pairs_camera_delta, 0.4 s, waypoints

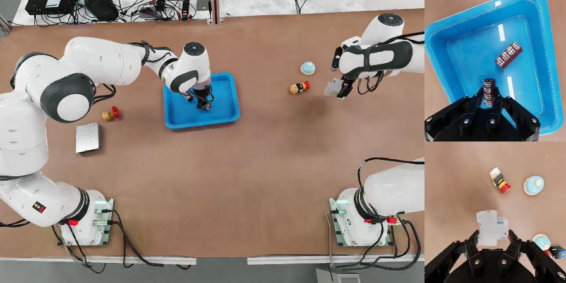R 539 -220 1061, 6 39 92, 34 -87 34, 77. L -37 -167 1158, 6 40 92, 18 -91 38, 32. Camera 1029, -6 -38 -92

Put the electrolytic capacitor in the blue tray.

R: position x=+0 y=+0 z=+0 grip=-40 | L: position x=+0 y=-3 z=+7 rotation rx=+0.8 ry=-0.6 rz=-0.4 grip=-32
